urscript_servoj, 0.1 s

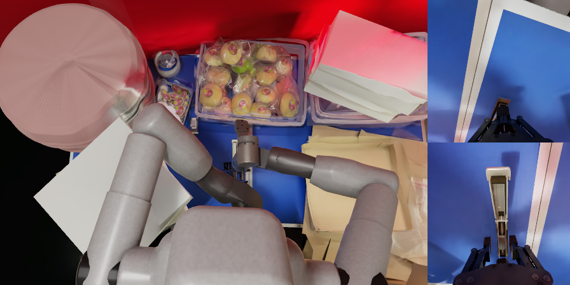R joints 51 27 -91 -98 144 20 -73, 267 -26 32, -8 8 -99, 7 -99 -9, 28. L joints -83 -9 135 -106 -15 52 -36, 214 -32 23, 21 1 -98, -39 92 -7, 0. Camera 123 34 1162, 21 1 -98, 7 -100 0
servoj([0.8954, 0.4716, -1.5814, -1.7077, 2.5165, 0.3440, -1.2753]) # right
rq_move(157) # right
servoj([-1.4502, -0.1606, 2.3480, -1.8426, -0.2580, 0.9041, -0.6236]) # left
rq_move(255) # left

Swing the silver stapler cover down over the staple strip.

servoj([0.9112, 0.4788, -1.5717, -1.7320, 2.5386, 0.3372, -1.3051]) # right
rq_move(128) # right
